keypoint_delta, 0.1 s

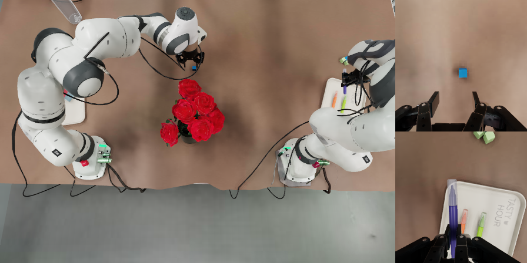R 743 1004 477, -1 100 1, 99 1 -14, 13. L -32 1033 600, 3 100 -3, 100 -3 -4, 60. Camera 1122, 0 97 23, 100 0 0

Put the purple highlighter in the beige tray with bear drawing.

R527510471514501497488500500 L509500503494502508494499505
